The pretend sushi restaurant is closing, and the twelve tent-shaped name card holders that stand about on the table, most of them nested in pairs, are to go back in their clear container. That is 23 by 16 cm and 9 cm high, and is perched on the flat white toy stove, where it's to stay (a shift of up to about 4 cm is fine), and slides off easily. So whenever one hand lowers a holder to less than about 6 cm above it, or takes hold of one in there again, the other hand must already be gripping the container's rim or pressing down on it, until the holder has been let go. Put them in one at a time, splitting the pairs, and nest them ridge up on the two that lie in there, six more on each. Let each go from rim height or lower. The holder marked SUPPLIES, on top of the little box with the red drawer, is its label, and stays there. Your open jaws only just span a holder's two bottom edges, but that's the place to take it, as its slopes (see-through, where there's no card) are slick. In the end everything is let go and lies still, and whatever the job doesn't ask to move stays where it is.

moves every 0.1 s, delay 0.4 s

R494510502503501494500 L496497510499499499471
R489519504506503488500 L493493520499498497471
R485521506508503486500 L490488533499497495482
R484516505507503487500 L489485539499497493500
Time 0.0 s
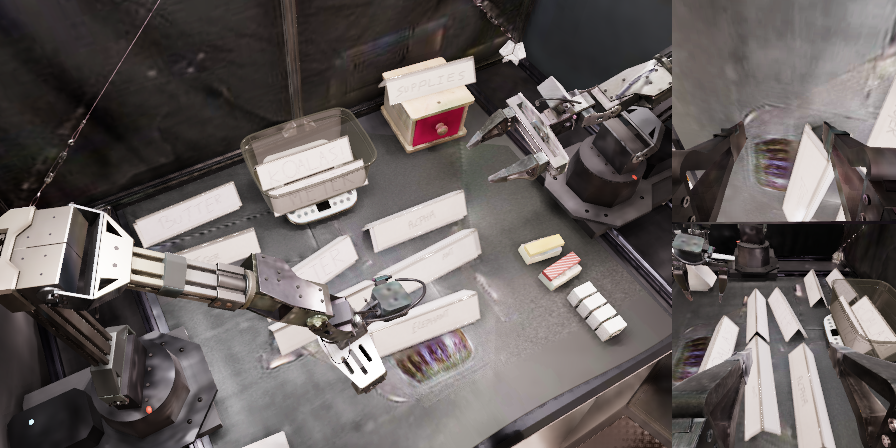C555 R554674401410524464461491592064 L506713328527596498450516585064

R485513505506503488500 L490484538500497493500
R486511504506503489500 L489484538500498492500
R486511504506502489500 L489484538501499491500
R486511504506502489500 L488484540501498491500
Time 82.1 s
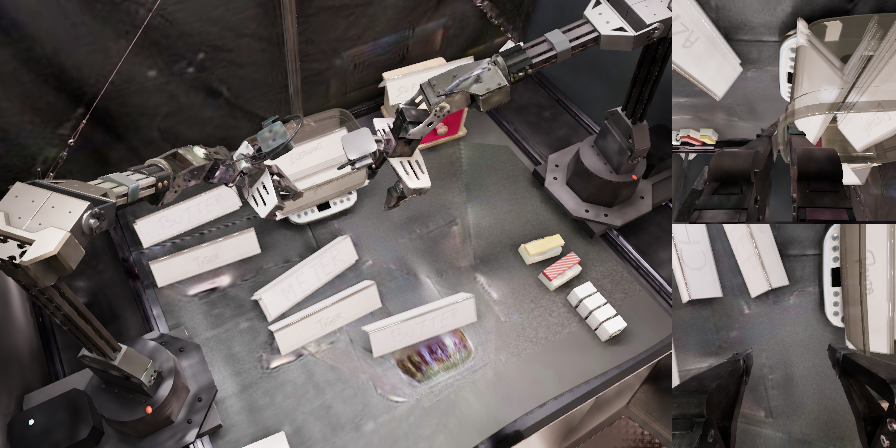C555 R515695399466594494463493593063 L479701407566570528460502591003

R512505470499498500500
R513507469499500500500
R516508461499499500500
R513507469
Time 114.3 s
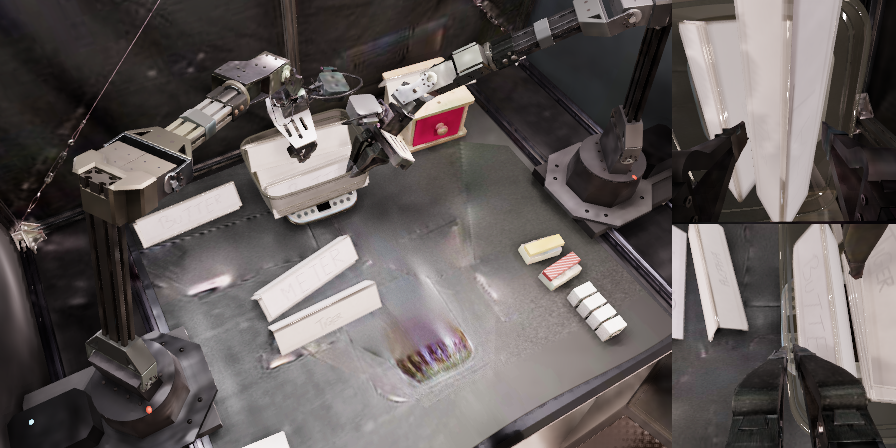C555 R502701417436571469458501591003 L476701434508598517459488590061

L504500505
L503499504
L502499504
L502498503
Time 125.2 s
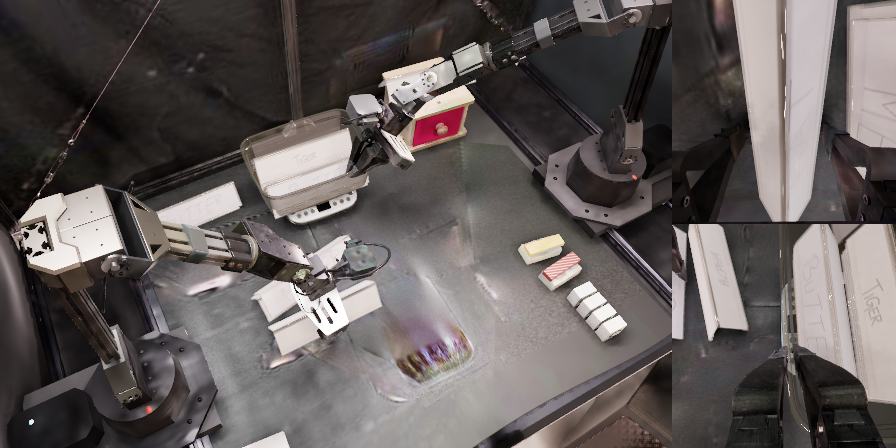C555 R502701417436571469458501591003 L491728357516598507452502588064

L498502500
L499502500
L499502500
L498502500
L498502500500500501460
L499502500500500501460
L498502500500500501460
L498502500500501501460
L498502500500501501460
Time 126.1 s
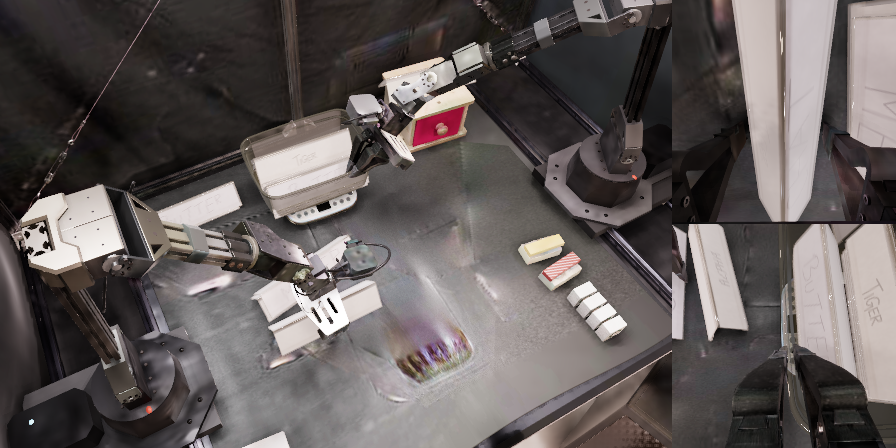C555 R502701417436571469458501591003 L491728357517598507452502588062

L499495500
L498489500
L499473500
L503459502
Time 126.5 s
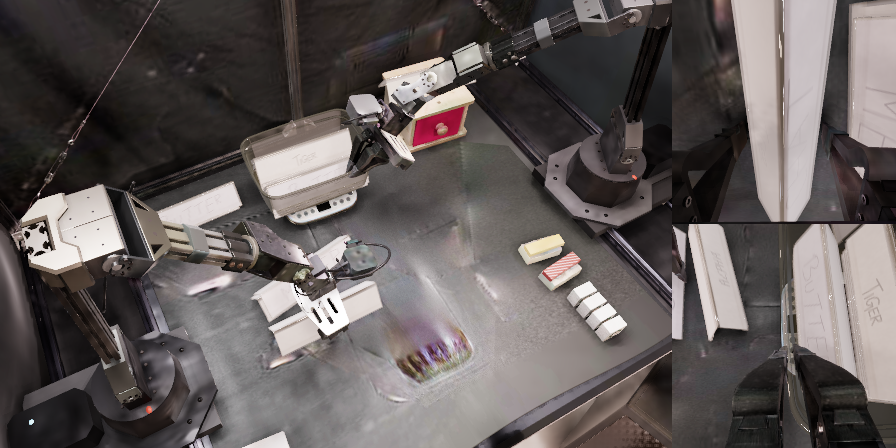C555 R502701417436571469458501591003 L491728357517598507452502588062

L503445511
L500438517501499497490
L492441531501499497490
L486446540500500497490
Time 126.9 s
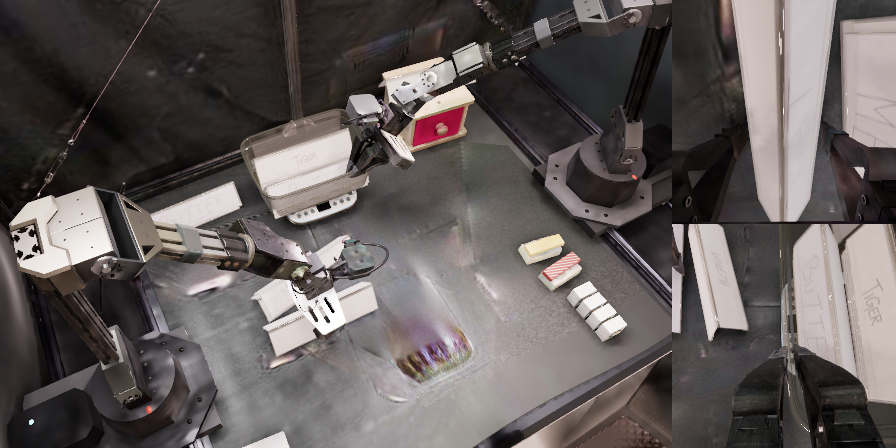C555 R502701417436571469458501591003 L489723356514599505453502588062

L484459543499500497490
L484468541499499496490
L486474538499499496490
L487477539499500496490
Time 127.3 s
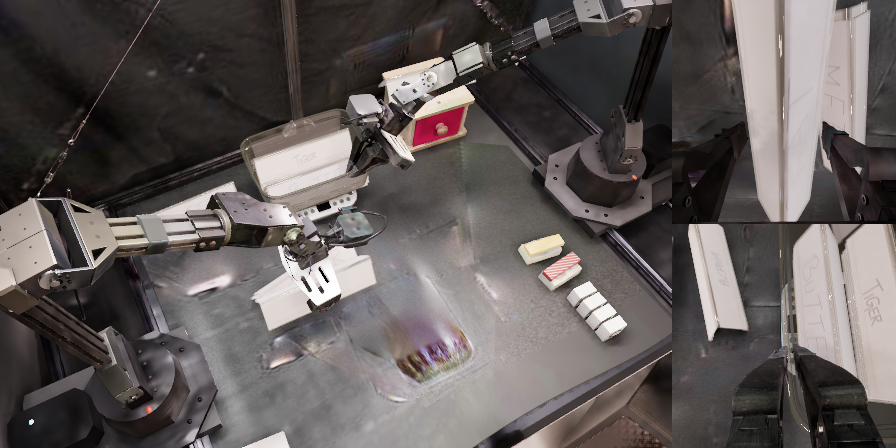C555 R502701417436571469458501591003 L486708362514599504454503589062

L486480539499500497490
L485483540499500497490
L485484539498500497490
L485484540498500497490
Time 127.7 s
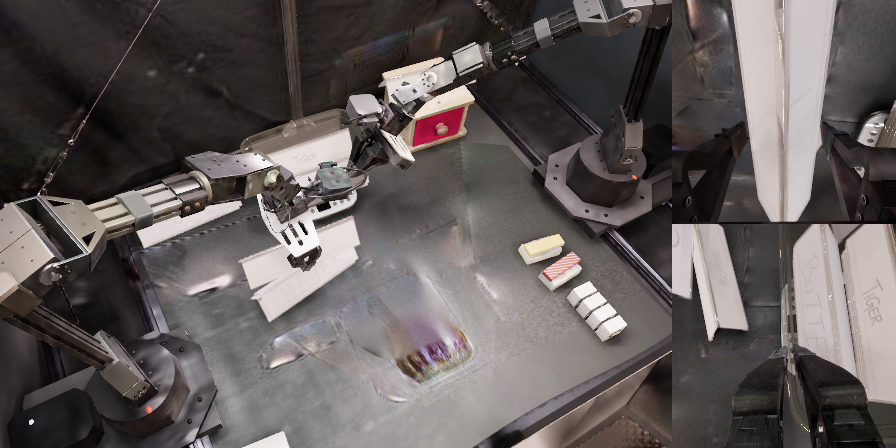C555 R502701417436571469458501591003 L479699375516599502455506589062

L485483541498500497490
L488483542
L489484542499500497490
L490484542499501497490
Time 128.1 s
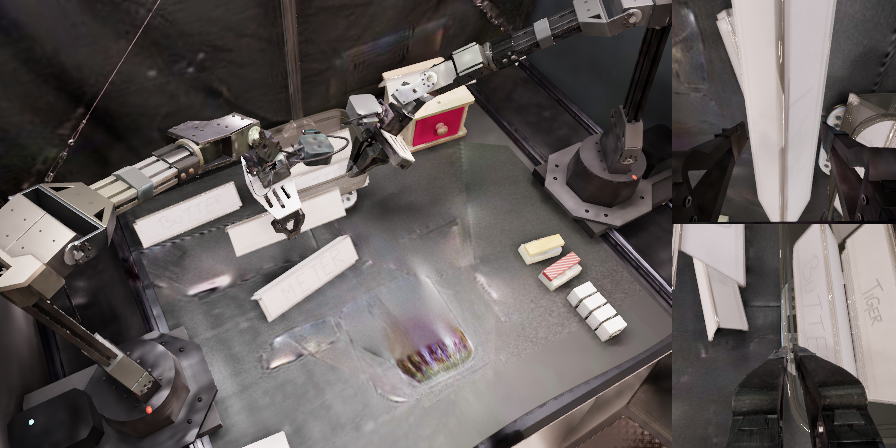C555 R502701417436571469458501591003 L473695388518598498456510589062

L494484543499501497490
L499483544
L502483544500501497490
L515487538
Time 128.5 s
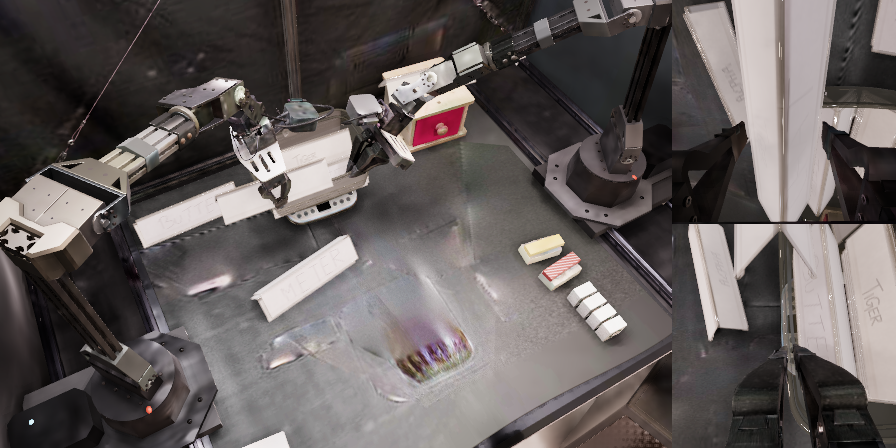C555 R502701417436571469458501591003 L467692403520598494457514589062

L526489533500501498490
L534490527
L539498518
L541505512502501498490
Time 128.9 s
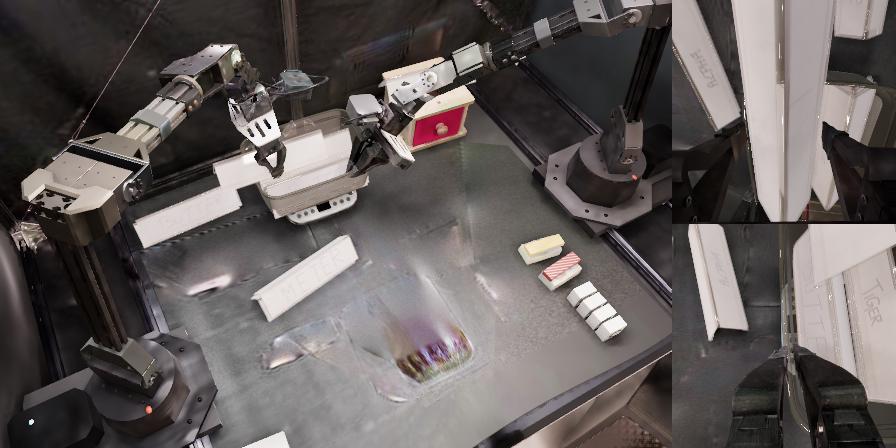C555 R502701417436571469458501591003 L466690416521597492458517589062

L540508508503501498490
L530512504503500498490
L521511500503500497490
L513511497502500498490
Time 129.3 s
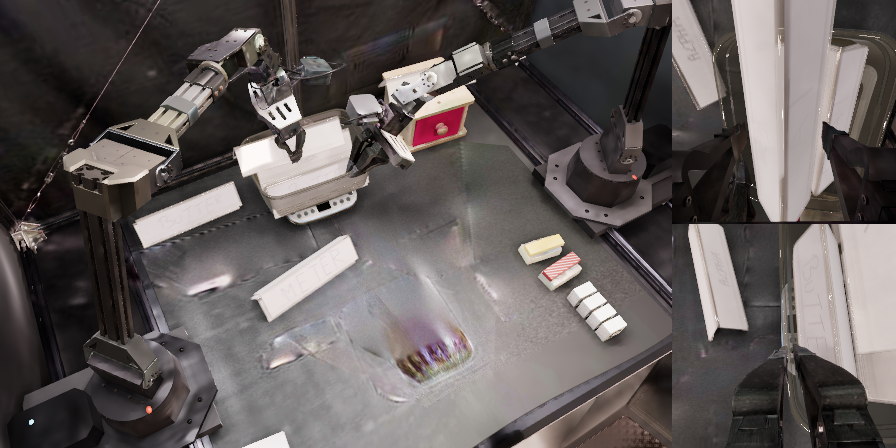C555 R502701417436571469458501591003 L475692424521597490458518589062

L509510495
L508507495
L508504495
L507502496
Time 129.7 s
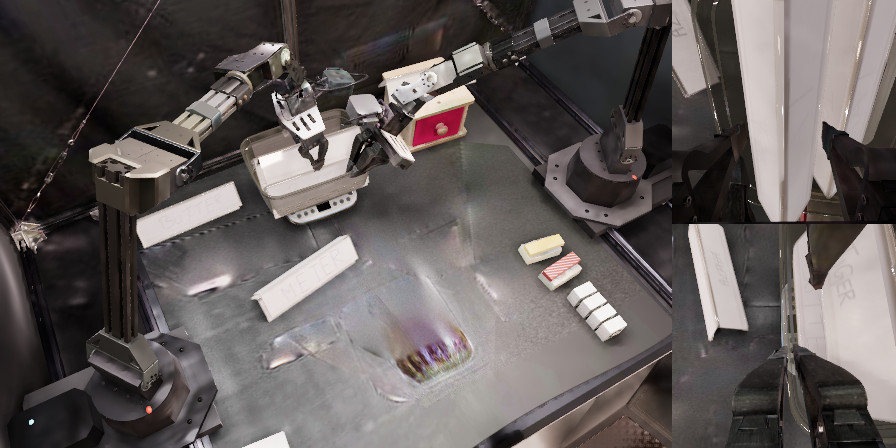C555 R502701417436571469458501591003 L483699425521597491458517589062

L507500496
L507499496
L507500496
L506500497
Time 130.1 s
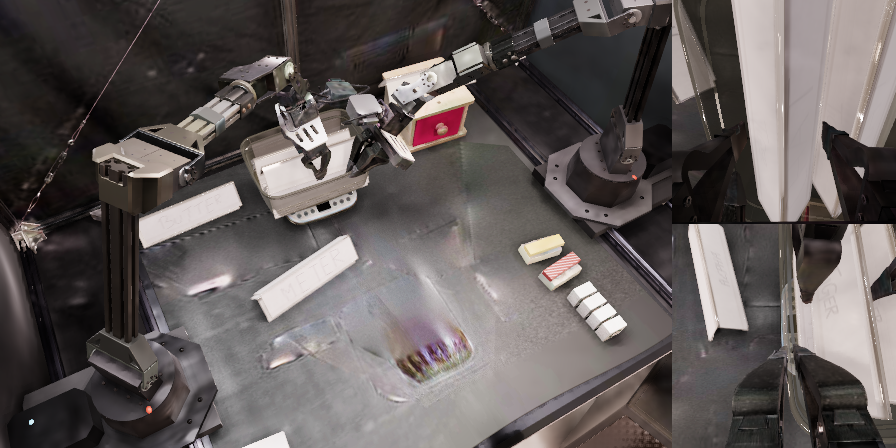C555 R502701417436571469458501591003 L484704424521597491458517589062

L506498497
L506495498
L506493498
L506493498
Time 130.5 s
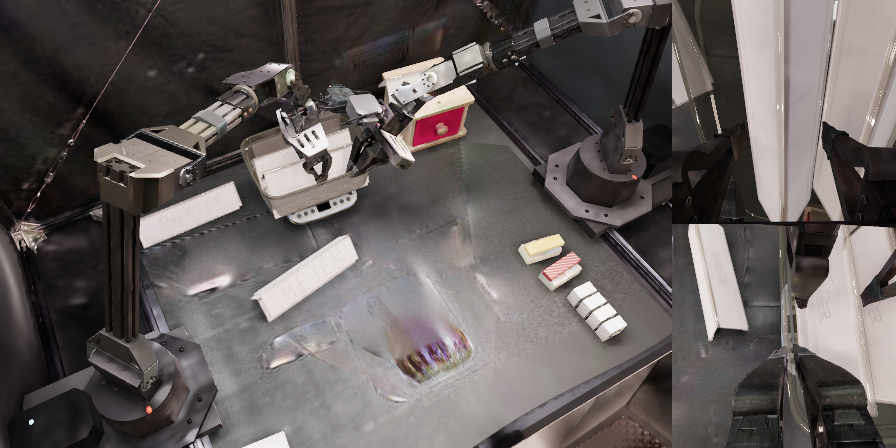C555 R502701417436571469458501591003 L485707424521597491458517589062

L506493498
L505492499
L505492499
L502492500
L502493500
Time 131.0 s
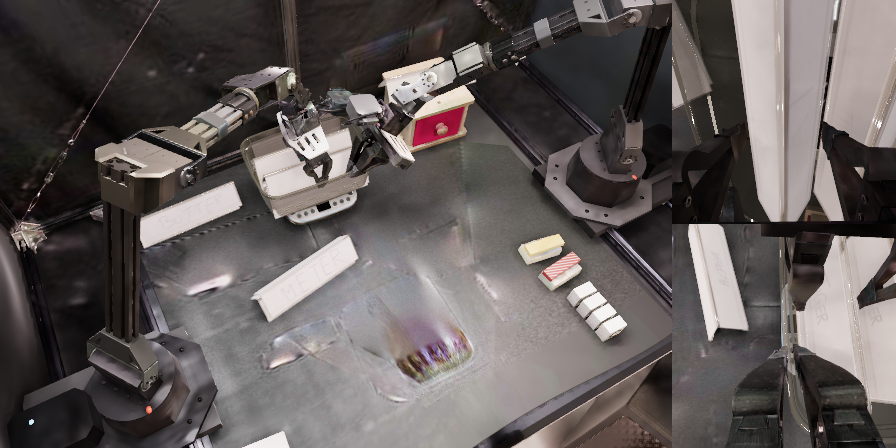C555 R502701417436571469458501591003 L485708423521597491458517589062

L502493500
L501494500
L501497500
L501498500
hold
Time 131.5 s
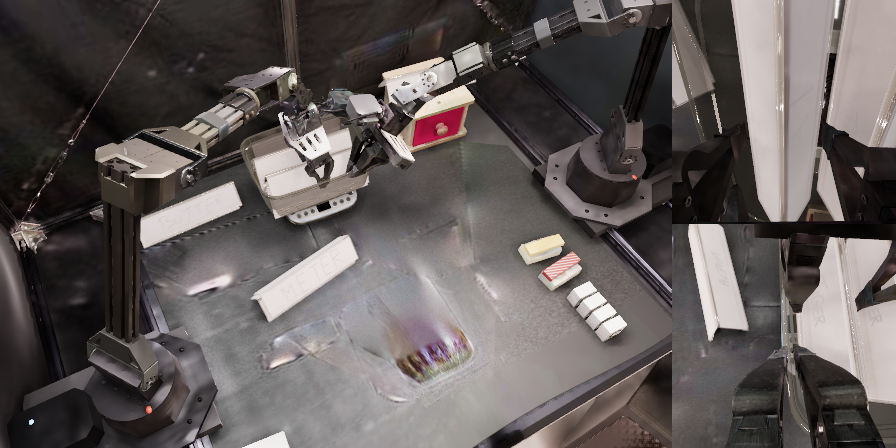C555 R502701417436571469458501591003 L486708423522597491458518589062

hold
L501499500501500499514
hold
hold
hold
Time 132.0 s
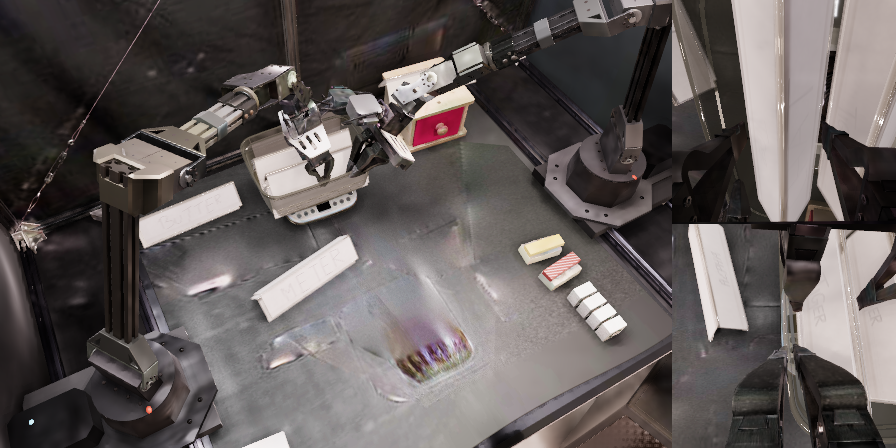C555 R502701417436571469458501591003 L486707423522597492458517589062

L499502499
L500502499
hold
L500502499
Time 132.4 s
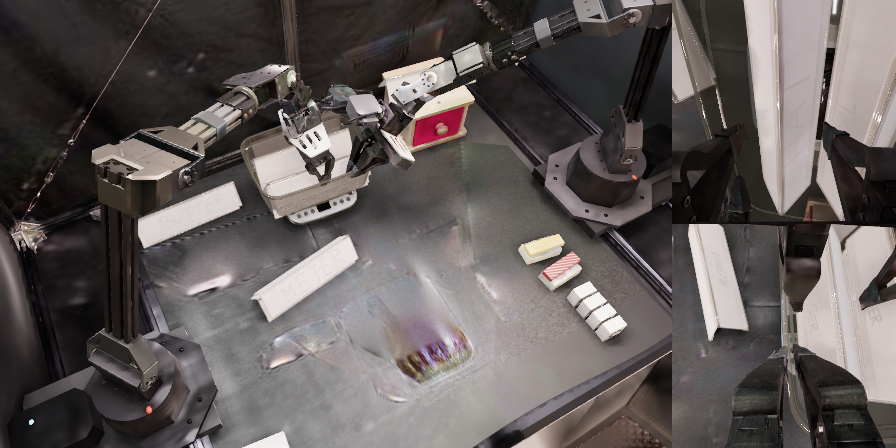C555 R502701417436571469458501591003 L486706423523597493458517589063

L496490501
L492479502
L483462503
L477448505
L464449500503497500500
L451455494505494501500
L455473482504493502500
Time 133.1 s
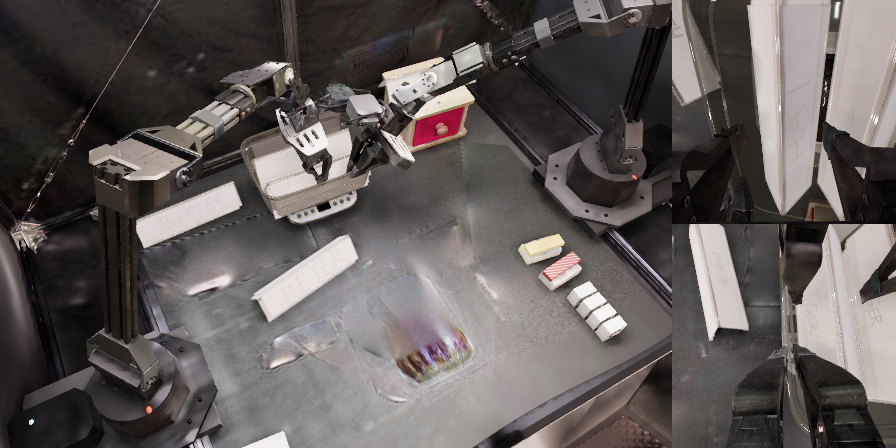C555 R502701417436571469458501591003 L484702421522597490459519589064

L464488474504493502500
L475498471503494502500
L488505470503493502500
L499510468502493503500
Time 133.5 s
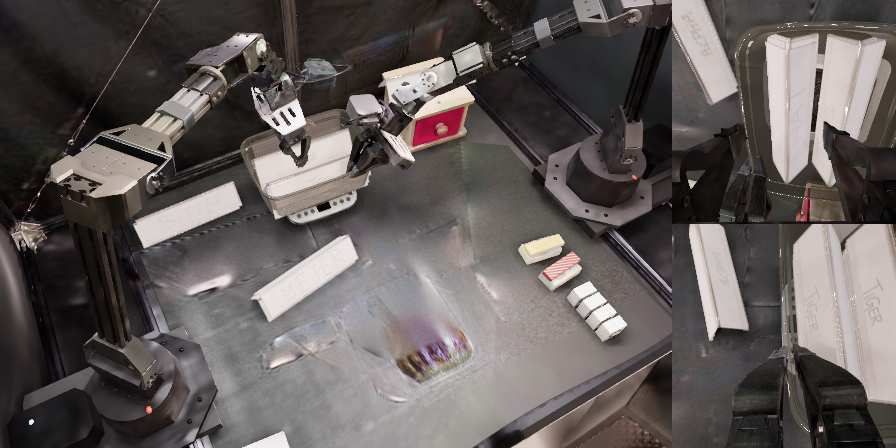C555 R502701417436571469458501591003 L474687418523597494457516589064

L507514465502495503500
L511516467503495503500
L513517469503494502500
L515518470503494502500
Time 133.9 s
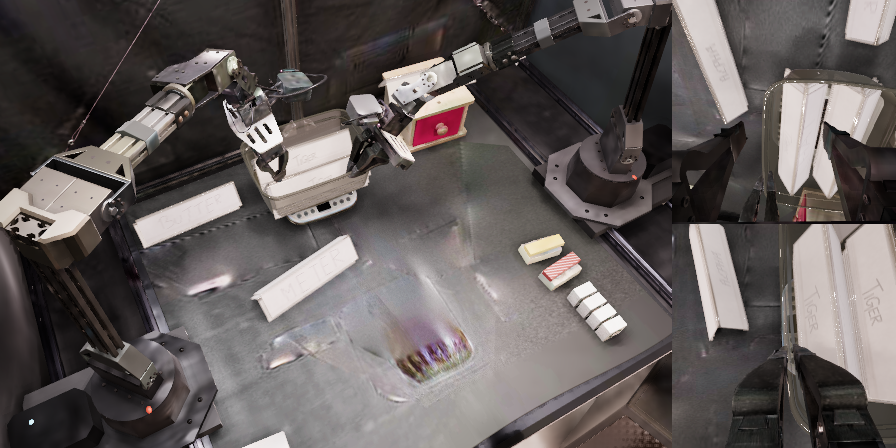C555 R502701417436571469458501591003 L467686407522598499451512586064

L515522472502494503500
L515525473502495503500
L514527475502495503500
L511529480503495503500
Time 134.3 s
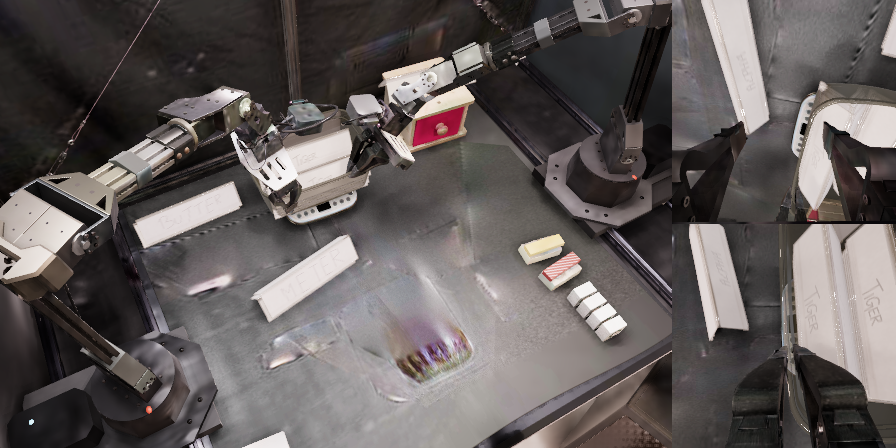C555 R502701417436571469458501591003 L473690392520598503445508583064

L508531486502496502500
L505528491502497502500
L503525495501497502500
L502523497500497503500
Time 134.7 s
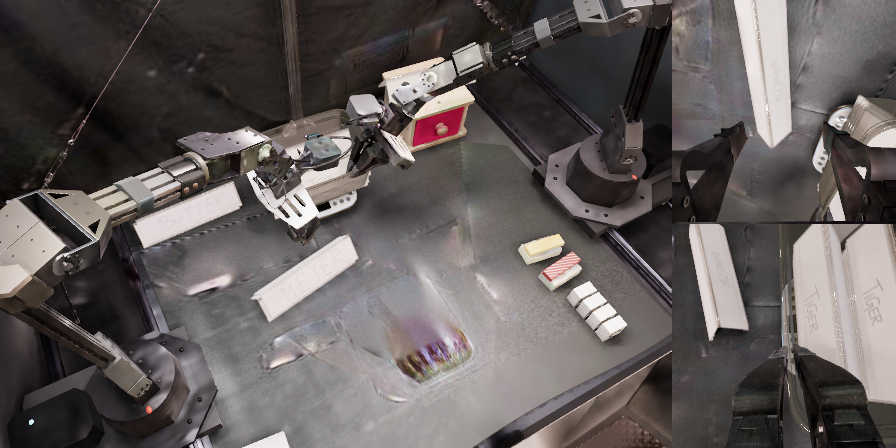C555 R502701417436571469458501591003 L479698381517598507441505580064

L500521499500498503500
L498520501500498503500
L497519503499498503500
L497518503499498503500
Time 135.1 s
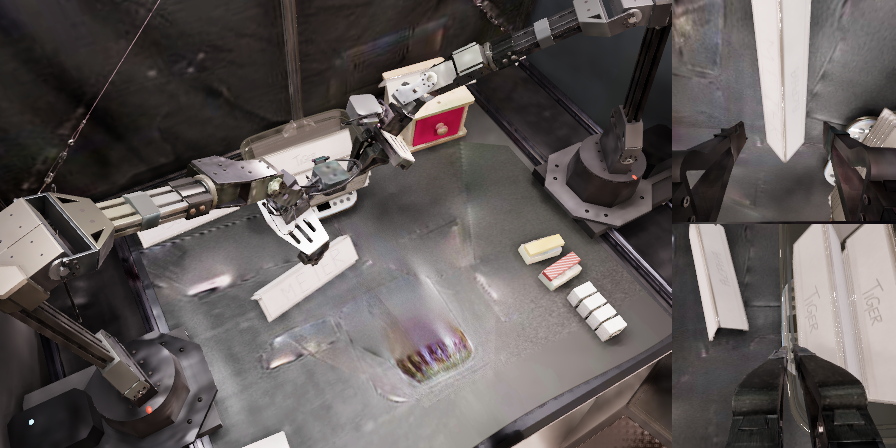C555 R502701417436571469458501591003 L482704377517598509439503579064

L497517503
L497516502
L497516502
L497514502
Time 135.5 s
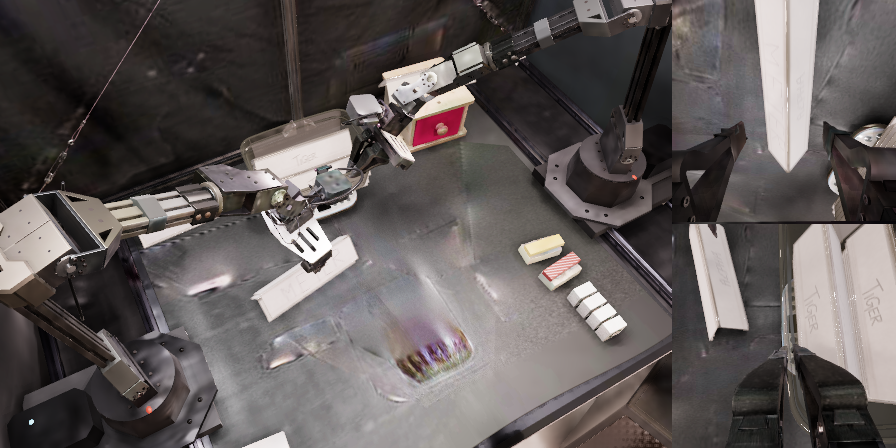C555 R502701417436571469458501591003 L482707377517598510438503579064

L497512503
L496510503
L496510503
L496509503
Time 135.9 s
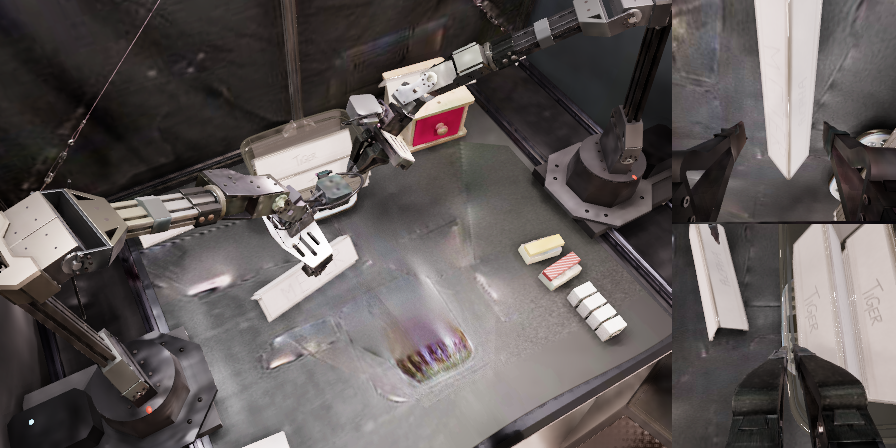C555 R502701417436571469458501591003 L482710376517598510438503578064

L496509503
L497507503
L498504503
L498502502
L499500502
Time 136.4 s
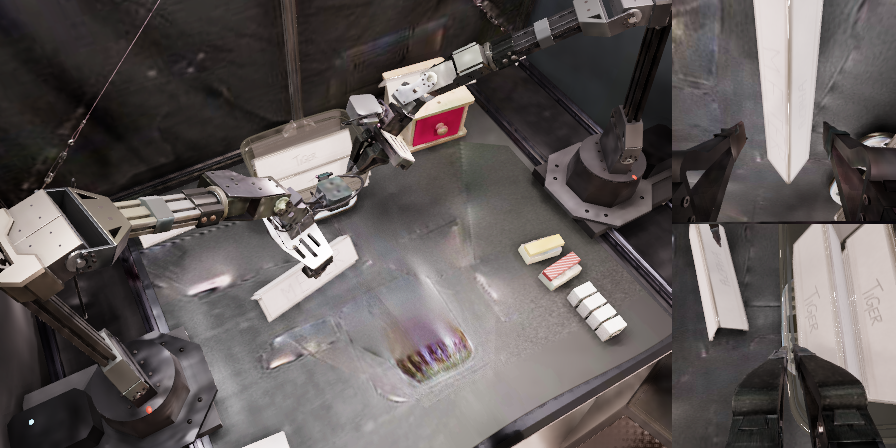C555 R502701417436571469458501591003 L482712376515598510438502578064

hold
hold
hold
L501508501
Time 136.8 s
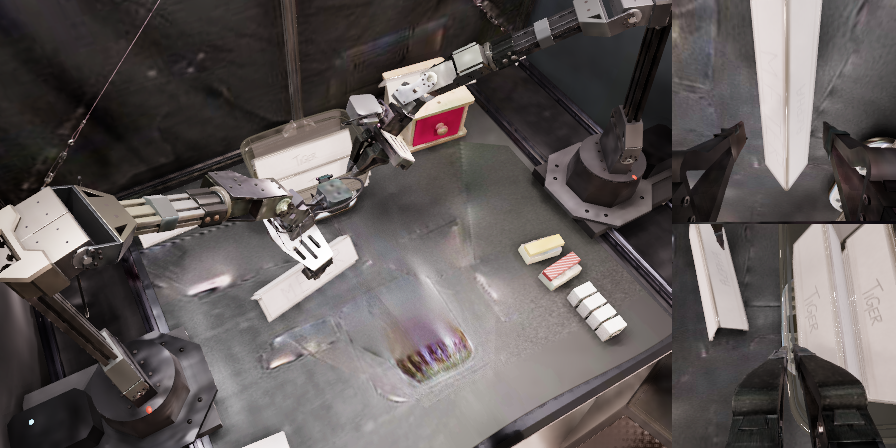C555 R502701417436571469458501591003 L482713377514599509437502578064

L501516501
L500522501
L498522500
L498519499
L499516498
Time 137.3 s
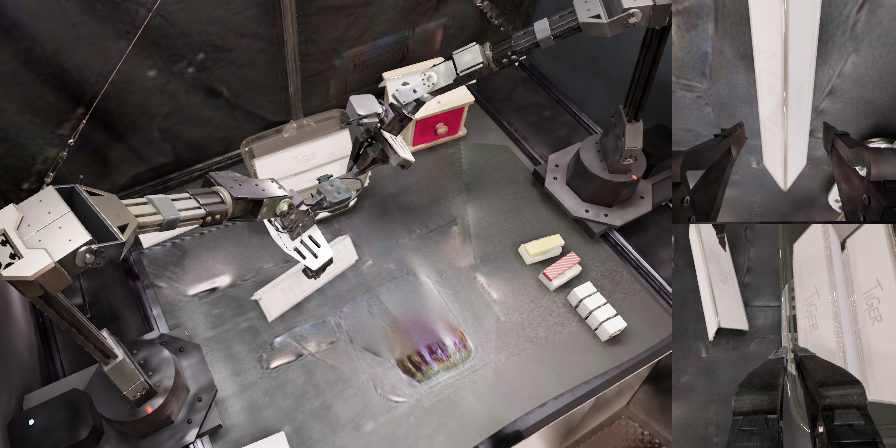C555 R502701417436571469458501591003 L482715377515598510437502578064

L499513498
L499508498
L499507498
L498508498
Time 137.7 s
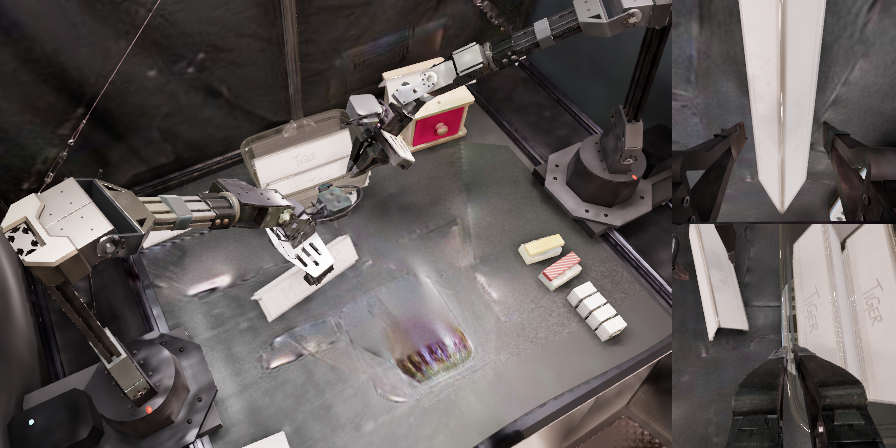C555 R502701417436571469458501591003 L482721378514598510437501577064

L498509498
L498509497
L498508497
L498505497
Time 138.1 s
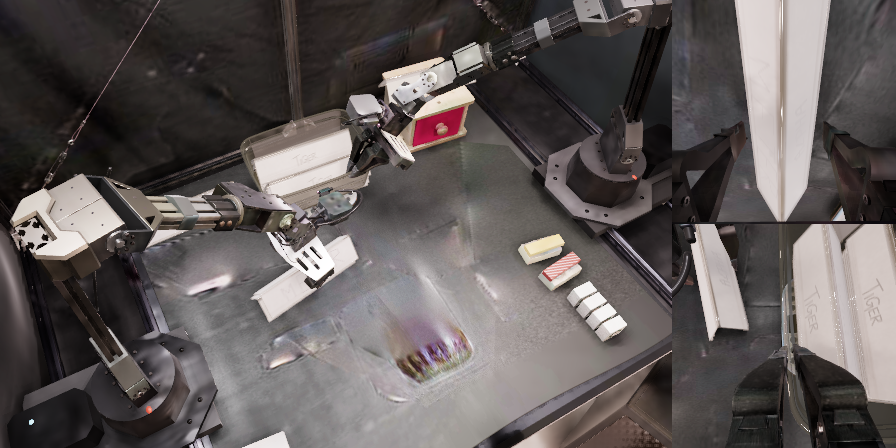C555 R502701417436571469458501591003 L482724378515598510436502577064

L499503498
L498503497
L498502497
L498502498
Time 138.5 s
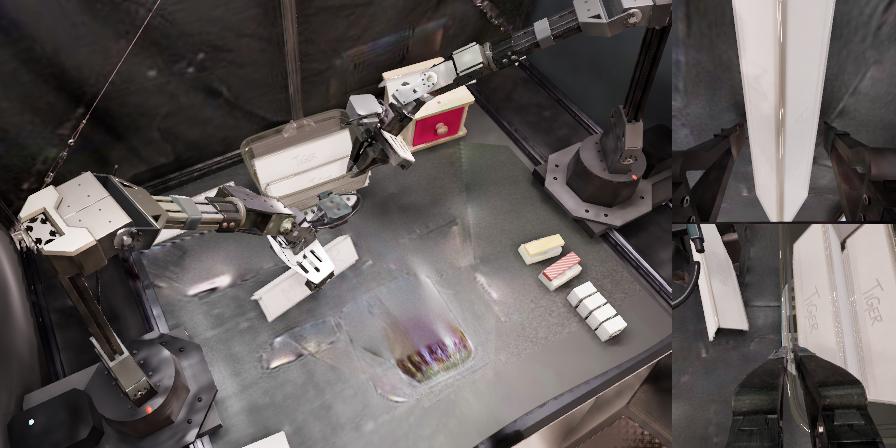C555 R502701417436571469458501591003 L482726378515598510436502577064

L498503497
L498503497
hold
hold
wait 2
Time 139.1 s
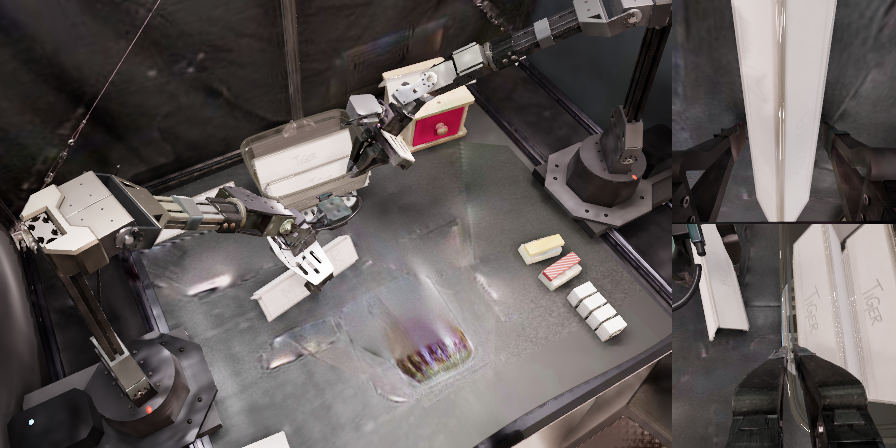C555 R502701417436571469458501591003 L482727378514599509437502577064

L500499500500501499460
L500499500500501499460
L499499500500500500460
L499499500500500500460
L500499500500500500460
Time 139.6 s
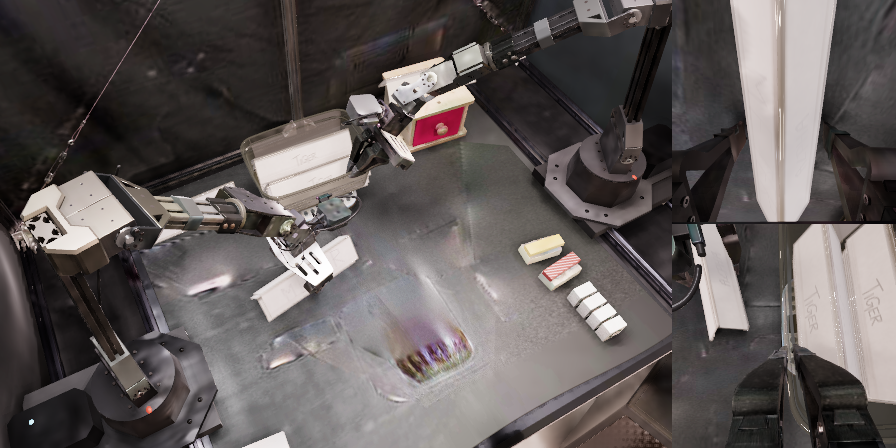C555 R502701417436571469458501591003 L482727377514599509437502578062

L500494500
L500489500
L501477501
L502468503
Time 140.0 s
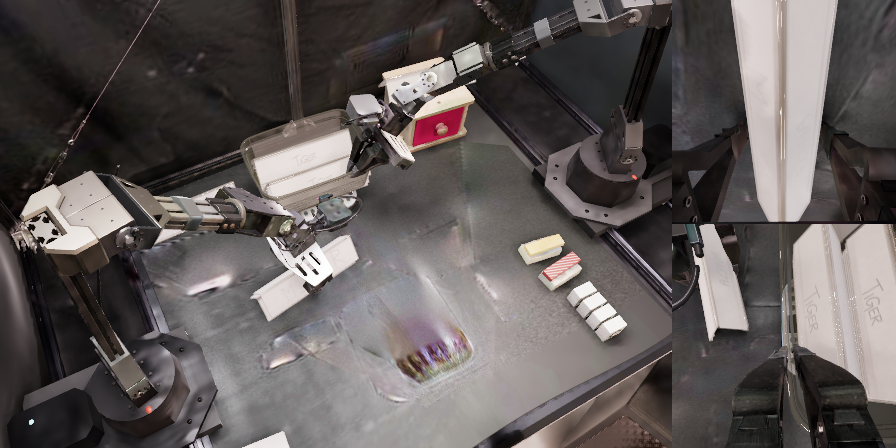C555 R502701417436571469458501591003 L482727377515598509438502578062

L505460505
L506456506502499498490
L506468506502499498490
L506482505502499498490
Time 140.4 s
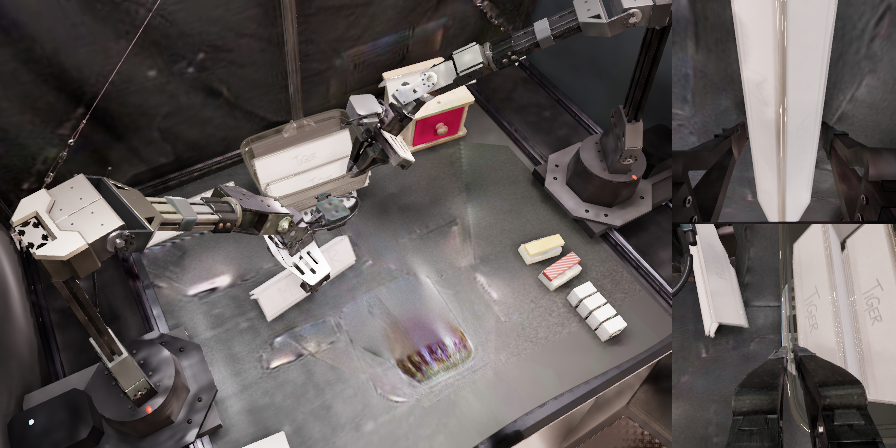C555 R502701417436571469458501591003 L480723376513599508438502578062

L506491505
L507492505
L506492505
L507492505502500498490
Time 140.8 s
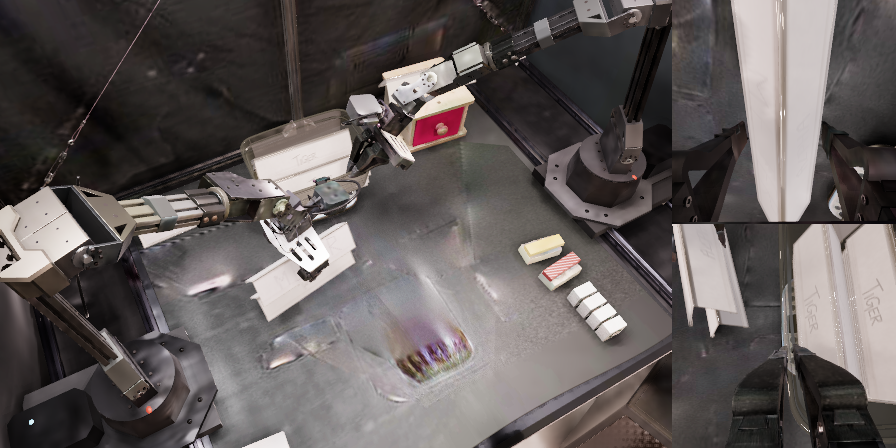C555 R502701417436571469458501591003 L480713376513599508438502578062

L505494504
L504497502
L503498501
L502499500
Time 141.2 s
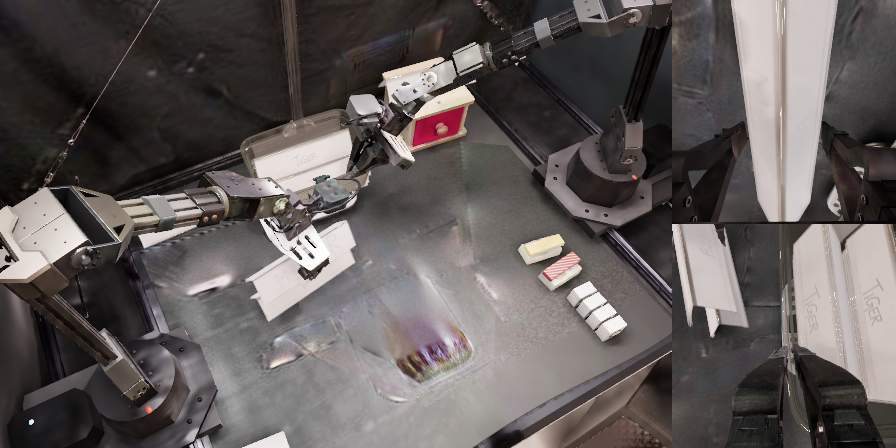C555 R502701417436571469458501591003 L481712377514599509438502578062

hold
hold
hold
hold
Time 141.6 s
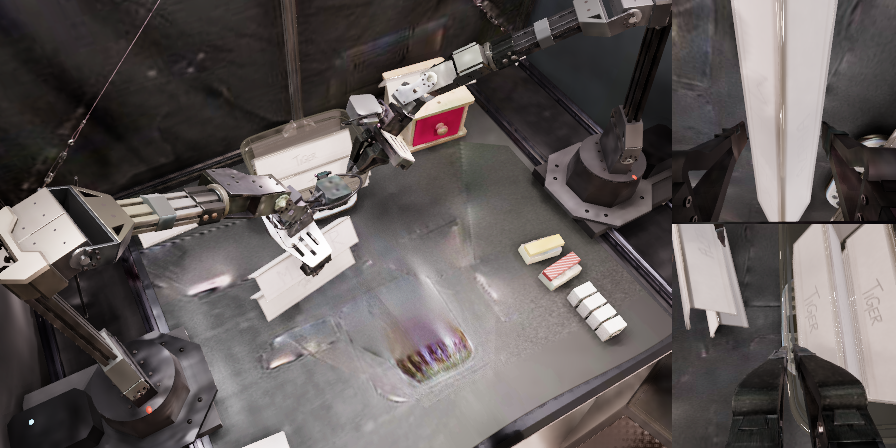C555 R502701417436571469458501591003 L481711377514598509438502578062

L499490501
L498480502
L494467511
L489460520501502500490
L480460534502503501490
L474463542503505502490
L474473543502504502490
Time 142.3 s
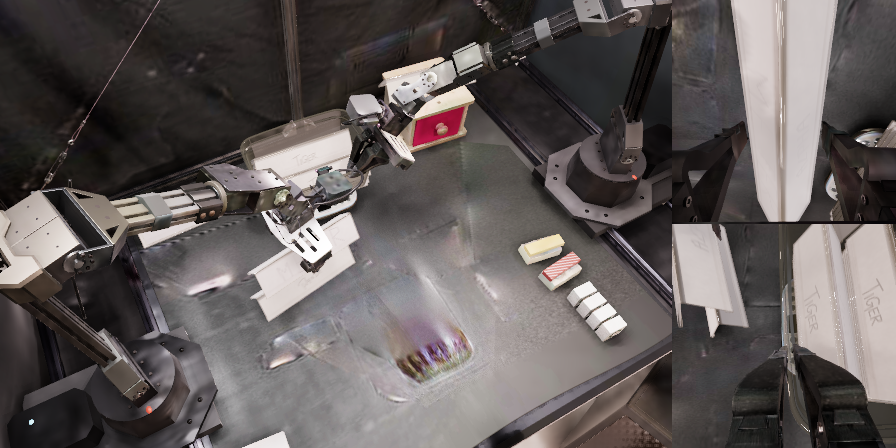C555 R502701417436571469458501591003 L482705378514599509438502579062

L477480540502504501490
L479487537502504501490
L481490537501504502490
L483491538501504502490
